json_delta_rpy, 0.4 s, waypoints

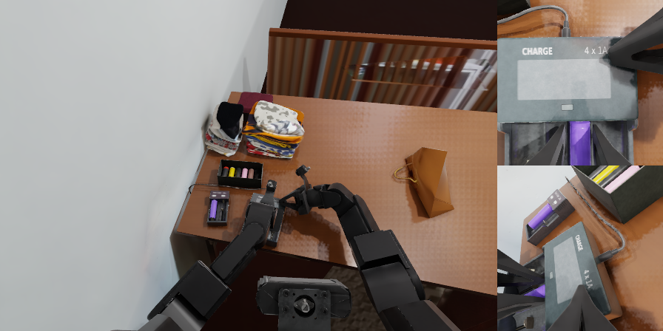R 531 -28 44, 11 88 -46, 76 -37 -53, 0. L 475 22 34, 44 -11 -89, -25 -97 0, 24. Camera 0 48 871, 63 4 -77, 5 -100 -1

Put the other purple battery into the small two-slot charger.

{"right": {"position": {"x": -10.8, "y": -5.8, "z": -21.9}, "rotation": {"roll": -1.5, "pitch": 2.5, "yaw": -0.2}}, "left": {"position": {"x": 0.4, "y": 0.1, "z": 0.0}, "rotation": {"roll": 0.0, "pitch": -0.2, "yaw": 0.0}, "grip": 0.00}}
